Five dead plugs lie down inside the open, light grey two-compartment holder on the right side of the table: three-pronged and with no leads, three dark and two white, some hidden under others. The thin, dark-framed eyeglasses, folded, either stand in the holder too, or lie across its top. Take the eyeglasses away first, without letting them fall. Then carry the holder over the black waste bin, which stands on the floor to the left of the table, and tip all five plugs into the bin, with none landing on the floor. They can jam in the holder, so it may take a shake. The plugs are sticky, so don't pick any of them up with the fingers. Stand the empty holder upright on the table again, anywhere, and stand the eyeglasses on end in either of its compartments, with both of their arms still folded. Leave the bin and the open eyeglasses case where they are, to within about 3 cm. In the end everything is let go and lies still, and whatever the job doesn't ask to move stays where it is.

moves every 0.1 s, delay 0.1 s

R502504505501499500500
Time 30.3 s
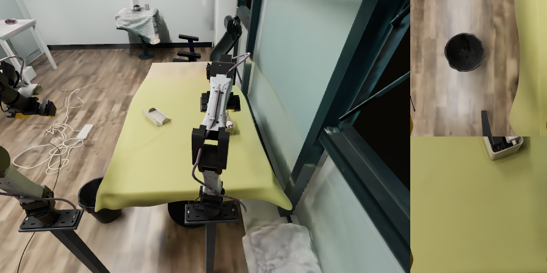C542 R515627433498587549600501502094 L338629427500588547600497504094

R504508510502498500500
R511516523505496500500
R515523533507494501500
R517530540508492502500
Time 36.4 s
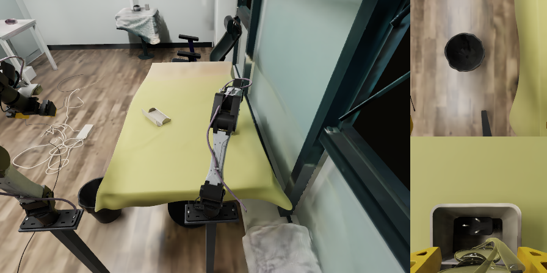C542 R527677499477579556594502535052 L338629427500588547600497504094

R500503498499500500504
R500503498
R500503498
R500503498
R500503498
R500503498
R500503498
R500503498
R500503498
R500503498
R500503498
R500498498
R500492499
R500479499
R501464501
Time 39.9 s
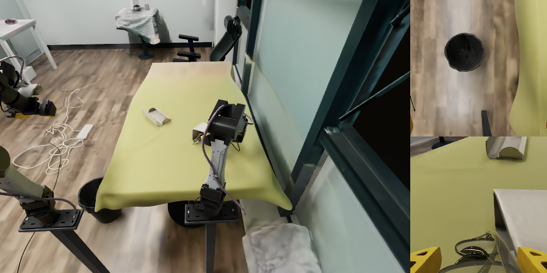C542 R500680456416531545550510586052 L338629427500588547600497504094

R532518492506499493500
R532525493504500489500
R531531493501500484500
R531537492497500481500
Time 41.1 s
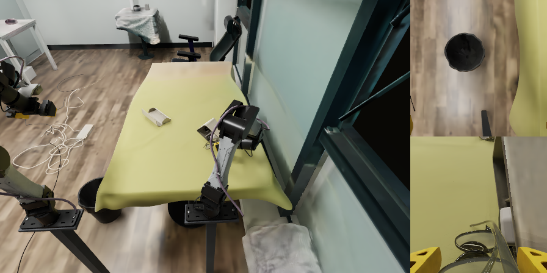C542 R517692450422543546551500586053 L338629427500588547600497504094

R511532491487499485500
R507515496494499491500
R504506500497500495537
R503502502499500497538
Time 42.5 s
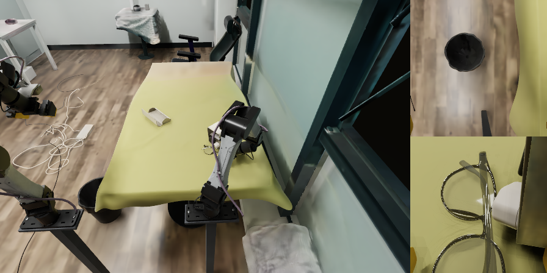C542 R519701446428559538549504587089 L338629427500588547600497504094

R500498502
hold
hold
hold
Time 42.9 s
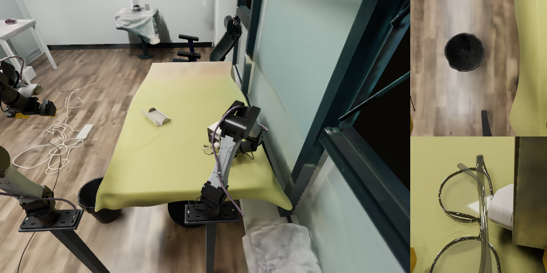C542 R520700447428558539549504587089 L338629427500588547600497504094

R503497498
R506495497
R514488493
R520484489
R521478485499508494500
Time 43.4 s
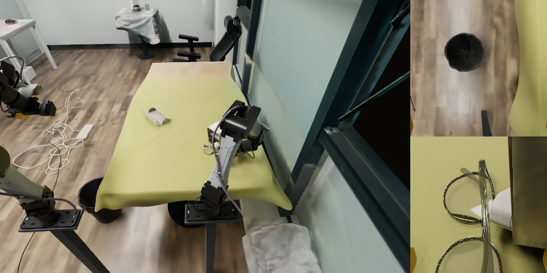C542 R521697445426557537550507587089 L338629427500588547600497504094

R517474483498514489500
R504466478492525485500
R498465474487534484500
R489474476482542489500
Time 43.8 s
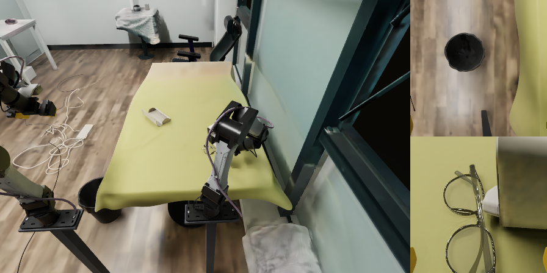C542 R524685442444564552565495576089 L338629427500588547600497504094

R484486480480547495500
R481499487480552500500
R483506491482557503500
R488510495487559503500
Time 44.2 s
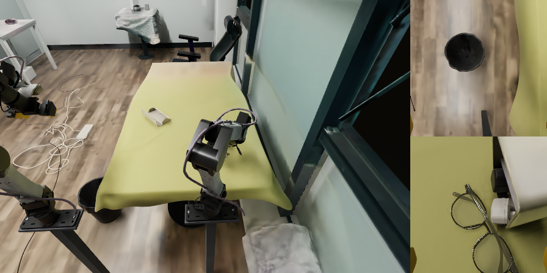C542 R512677441469572562588497548089 L338629427500588547600497504094

R495512496492562502500
R502515499499562500500
R507515501505563497500
R513516502512562494500
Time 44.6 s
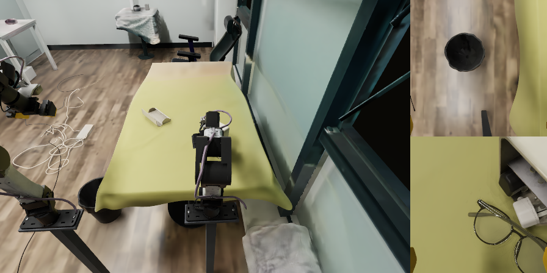C542 R501679443491573568599501512089 L338629427500588547600497504094

R518517504517562492500
R523517501518558490500
R526511499520553489500
R527499499520543490500
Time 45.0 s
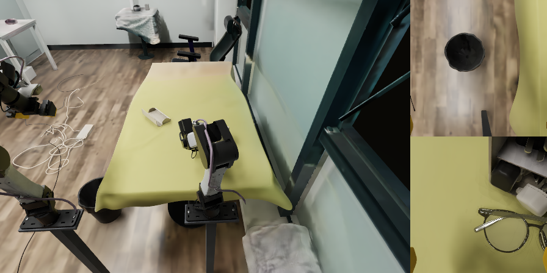C542 R496687446526567570594498467089 L338629427500588547600497504094

R523486503520533491500
R519478505518523493500
R517480503513515494500
R516484500509511494500
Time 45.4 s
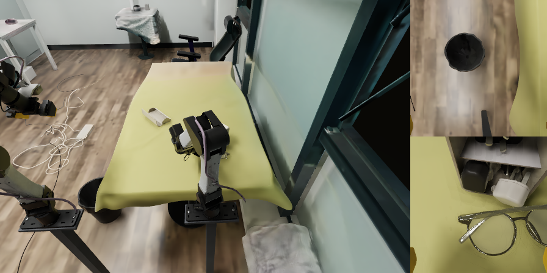C542 R498689447547557567583499444089 L338629427500588547600497504094

R514486500507508494500
R512487500506507494500
R512488500505506494500
R510489500504506494500
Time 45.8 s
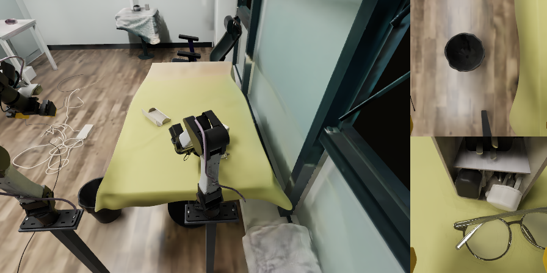C542 R500688447550555567580500440089 L338629427500588547600497504094

R508490500504504495500
R506493500502503496500
R504497499501502498500
R502499499
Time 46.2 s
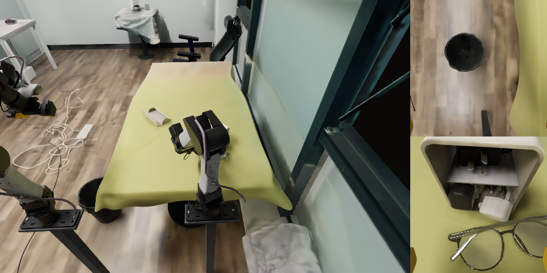C542 R501686447554550567578499437089 L338629427500588547600497504094

hold
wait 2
R499504503500500499500
R499507506502501498500
R498515514504504496496
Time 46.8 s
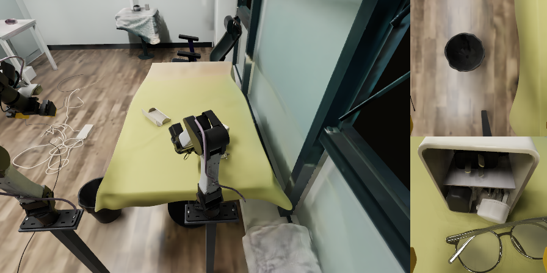C542 R502686448556549567577499436089 L338629427500588547600497504094

R498521519505505494500
R499522522505506493492
R502520521505506492494
R507513518504505494500
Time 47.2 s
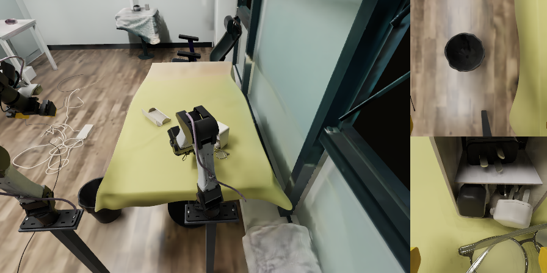C542 R500693456561541567573501432080 L338629427500588547600497504094

R513508515501503495500
R517504513499502496500
R518504513497501496500
R515505511496499497500
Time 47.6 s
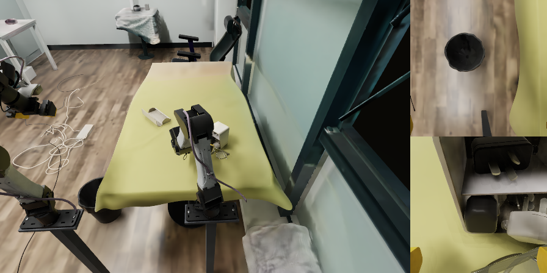C542 R504694461565537567571503429080 L338629427500588547600497504094

R513505511496498497500
R510505512496497498500
R509506512495497499500
R507507510495497499500
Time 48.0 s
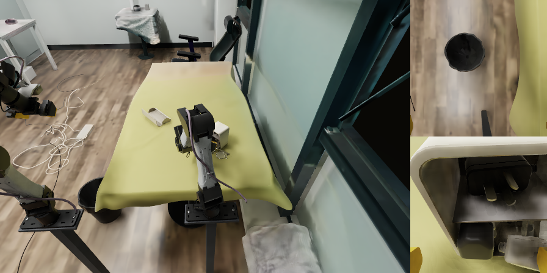C542 R507693463566535566570502429080 L338629427500588547600497504094

R506507509496497500500
R503508506496497500500
R501507504497497500500
R500507503497497501500
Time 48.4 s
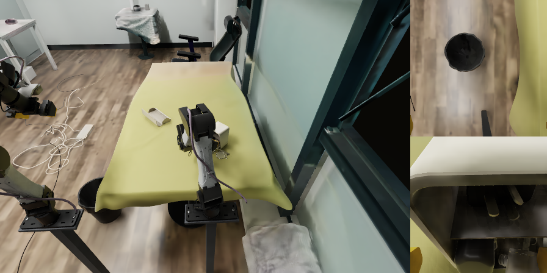C542 R509693465567536566570500429080 L338629427500588547600497504094

R500507502497497501500
R500507502497497501500
R500507502497497501500
R500507502497498501500
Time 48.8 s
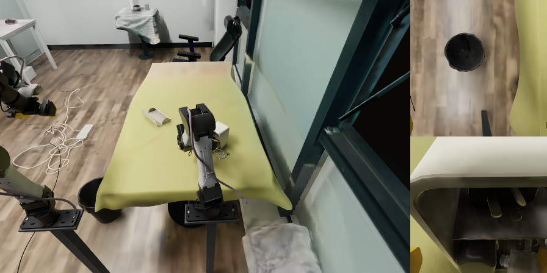C542 R509693465566536566571500429080 L338629427500588547600497504094

R500507501498498501500
R499507500
R499506499
R499506498
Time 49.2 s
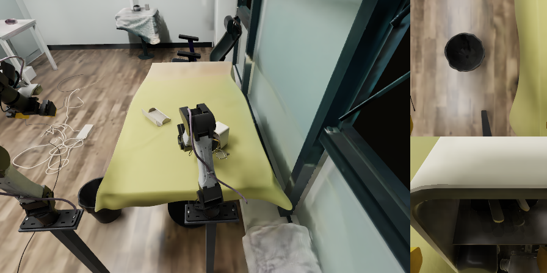C542 R510693466566536566571499430080 L338629427500588547600497504094

R499506498
R499506498
R499505498
R499502498
R499498498
R494496493498499502500
R489494489497499503500
R483493483498500505500
R479491481501501506500
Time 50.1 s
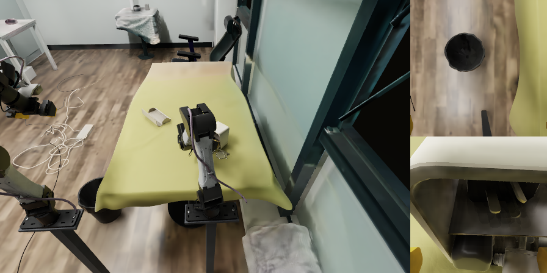C542 R509695462565542563572491431080 L338629427500588547600497504094

R479491486504502508500
R482490492507502509500
R489491499509503507500
R493492503509503505500
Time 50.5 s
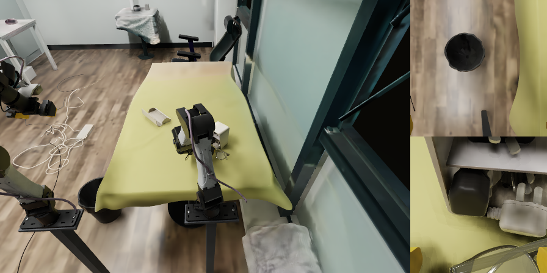C542 R503700457561550561573493432080 L338629427500588547600497504094

R497493503507503501500
R498494502506502499500
R499493502505502498500
R499490501505502498500
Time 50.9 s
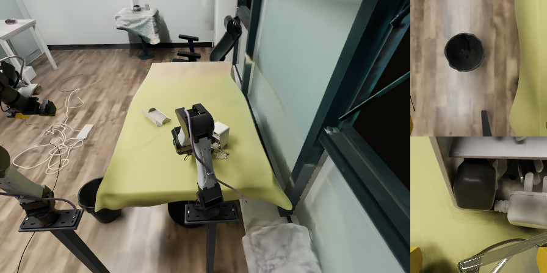C542 R503701458560551562573497432080 L338629427500588547600497504094

R500490500505502498500
R500490500505502498500
R500491500504502497500
R501491499503502497500
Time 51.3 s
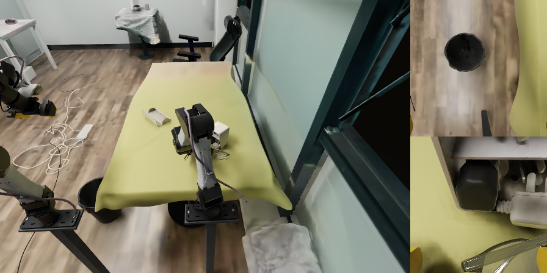C542 R502701458560551562573498431080 L338629427500588547600497504094

R502491500503502497500
R503492500503502497500
R502494500502501498500
R501495500
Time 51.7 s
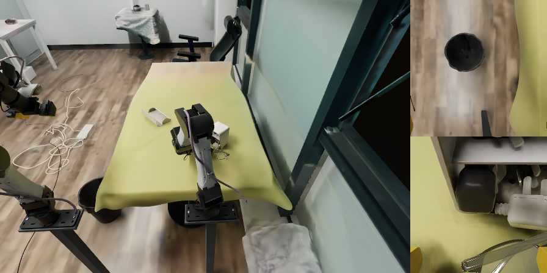C542 R502700458562548562572498430080 L338629427500588547600497504094

R500497501
R499497501
R499498501
R499498501
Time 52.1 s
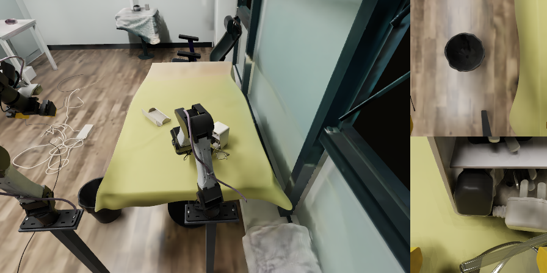C542 R503699458562547562571498430080 L338629427500588547600497504094

R499498501
R499498500
hold
hold
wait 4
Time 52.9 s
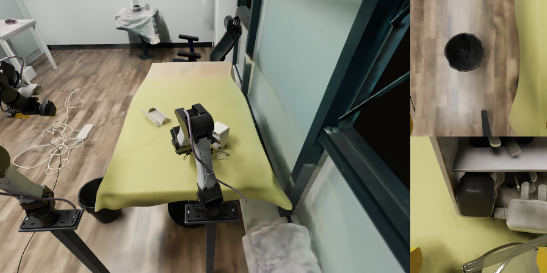C542 R502698458562547563572499430080 L338629427500588547600497504094

hold
R501500500502500498500
R501499501504500496500
R503499501505500493500
R506501499505501489500
R510506498501501489500
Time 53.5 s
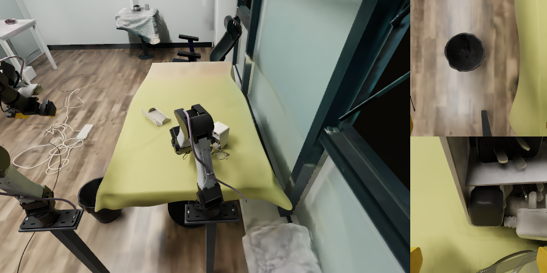C542 R501695461562540568572507431080 L338629427500588547600497504094

R512512497496501489500
R513513498494501491500
R513513501494501493500
R515514501494502495500
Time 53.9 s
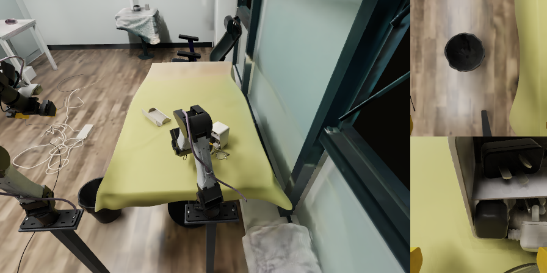C542 R502694462563533570573505432080 L338629427500588547600497504094

R516514502494502495500
R515514504494501497500
R513514505494501497500
R511515505495500498500
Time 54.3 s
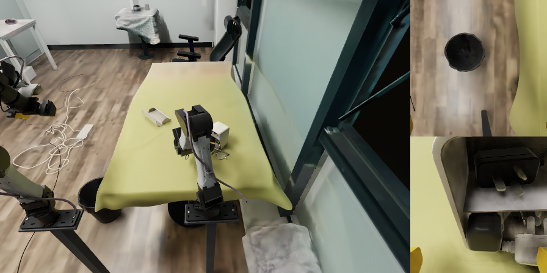C542 R505694463565533568572503430080 L338629427500588547600497504094

R508514506496499499500
R506514505495499499500
R505515503495499499500
R503514502495499499500
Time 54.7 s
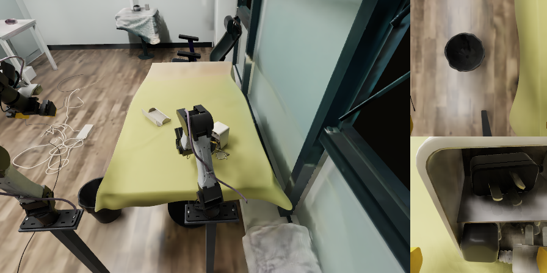C542 R507694464566532568572502430080 L338629427500588547600497504094

R503514502495500499500
R503514502496500500500
R503514502496500500500
R502511503497500500500
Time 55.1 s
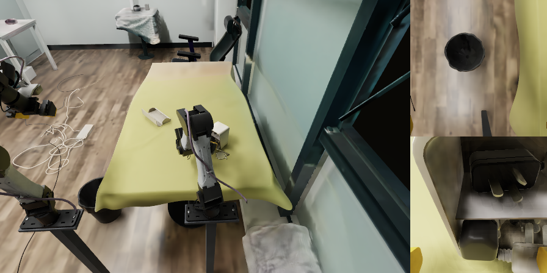C542 R507695464566532568572500430080 L338629427500588547600497504094

R502510502
R502510502
R502509501
R501509500
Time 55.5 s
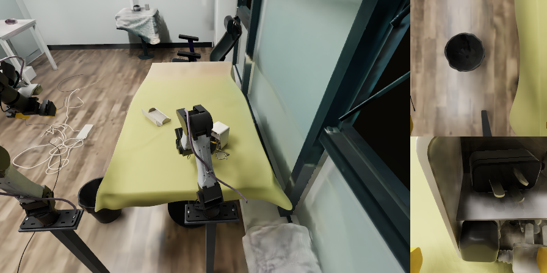C542 R507695464567532567571499430080 L338629427500588547600497504094

R501509500
R500505500
R500501499498499502500
R498494497499499501500
R497488494501499501500
R495482490506499498513
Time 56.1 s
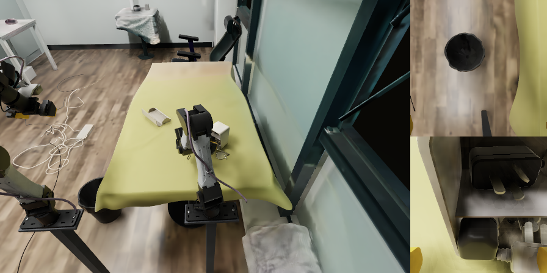C542 R508696464567533566572495430080 L338629427500588547600497504094

R494477486511500495513
R500477484512500491507
R506480482510501487500
R511490481503503486500
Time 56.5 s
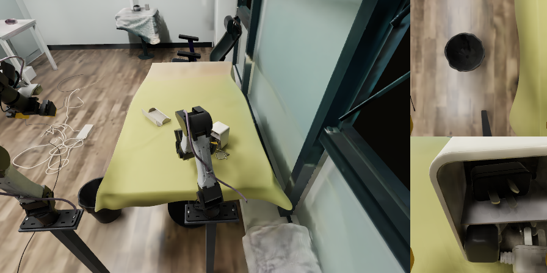C542 R506690463565523572573508432093 L338629427500588547600497504094

R510501481495503486500
R507501486495503489500
R504498490497502493500
R502499491497502495500
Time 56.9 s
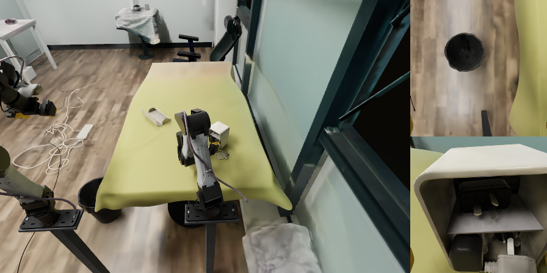C542 R509689460567515572573502432093 L338629427500588547600497504094

R501499492498502496500
R501498492499502497500
R502498492499502497500
R501498494
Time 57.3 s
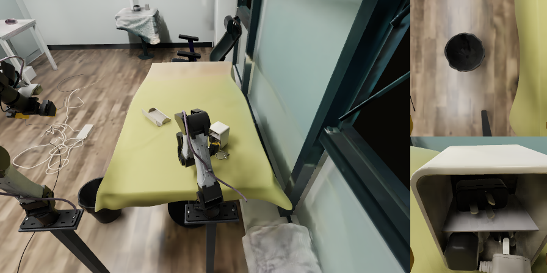C542 R509689459568515572572500431093 L338629427500588547600497504094

R500498497
R499498498
hold
hold
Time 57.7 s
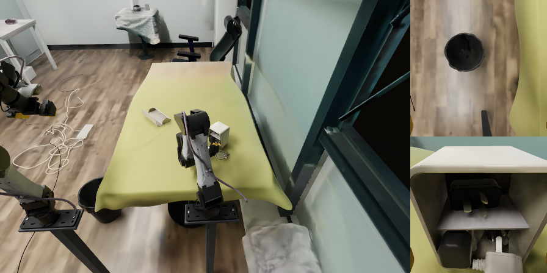C542 R510689458569514571571498430093 L338629427500588547600497504094

hold
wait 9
R501499501
R502499501500498501500
R504499501500497501500
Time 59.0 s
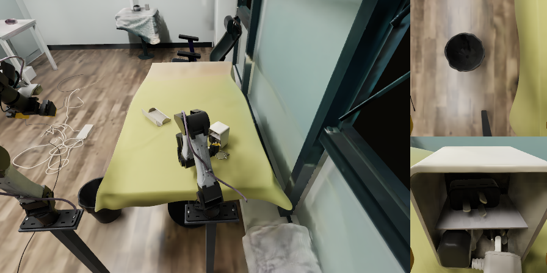C542 R510689457569514571572498430093 L338629427500588547600497504094

R504499502500495500500
R506499506500496500500
R509501509498497499500
R511503512497498499500
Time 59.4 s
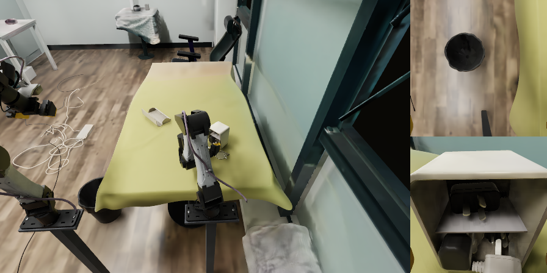C542 R510688458567513573574500432093 L338629427500588547600497504094

R511503515
R512503518
R511502521
R510503519
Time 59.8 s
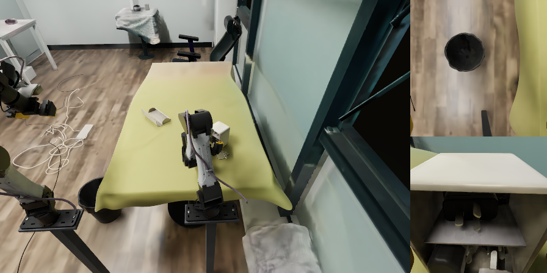C542 R514688460566514573574499433093 L338629427500588547600497504094

R509504515
R506504511
R505505509
R504505507499500500466
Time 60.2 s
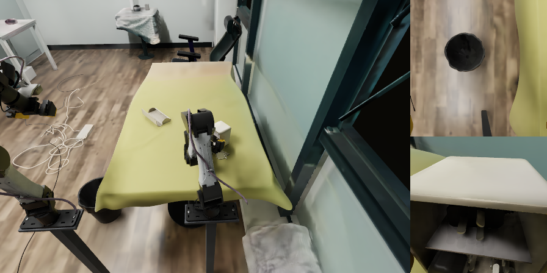C542 R515688463566514574575499434093 L338629427500588547600497504094

R503505507500500500467
R504505506499501500474
R504505506499501500474
R503504505499501500474
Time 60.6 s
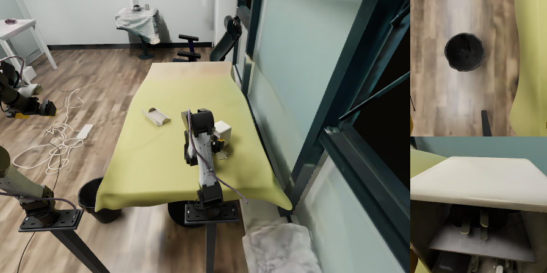C542 R516688464566514574575499434087 L338629427500588547600497504094

R502504503
R501504502
R501504501
R501504501
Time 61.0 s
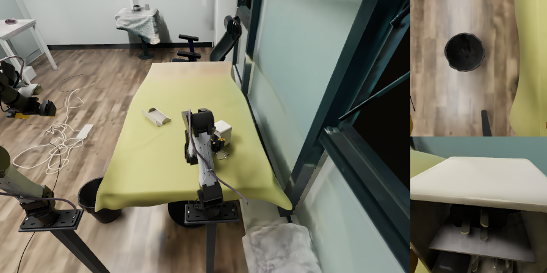C542 R516688465566514573574499433087 L338629427500588547600497504094

R500504500
R500504500
R500504499
R500504499
R500504499499499500514
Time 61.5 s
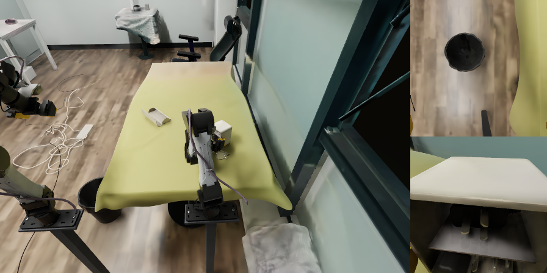C542 R516688465567513573574499433087 L338629427500588547600497504094

R500504499499499500508
R500504499499499500506
R499498499
R499496499
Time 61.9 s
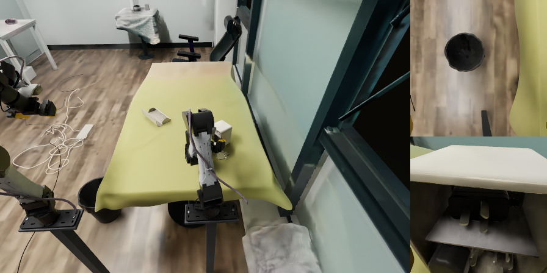C542 R517690465566515574575498433093 L338629427500588547600497504094

R499496499
R498496500
R497496501
R497496501
R497496501
R499496502501502500500
R500496504501504500500
R504495506502507500500
R507493508503509501500
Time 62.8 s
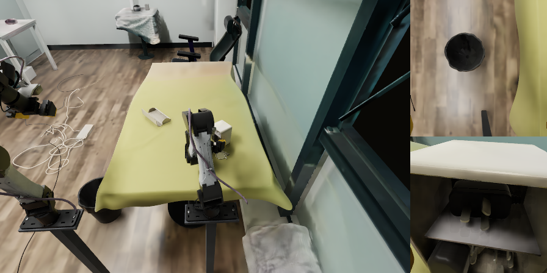C542 R517690466567516573574496433093 L338629427500588547600497504094

R508494507503511501500
R509494507504511501500
R509494507505510501500
R509497505503509500500
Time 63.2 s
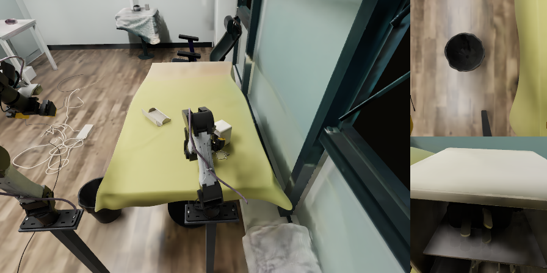C542 R518689468573515567568498427093 L338629427500588547600497504094

R507500502501507500500
R505500501501505500500
R504500500502504500467
R504499500502504500467
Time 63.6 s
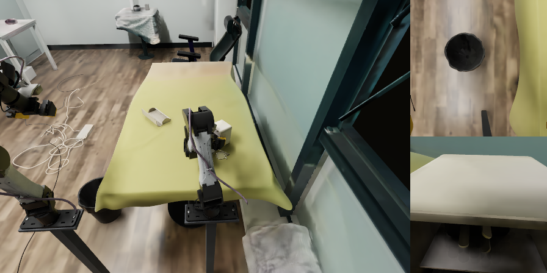C542 R519689469575515565566498425087 L338629427500588547600497504094

R504500501501503500474
R503500500501502500474
R503500500501502500474
R503500500
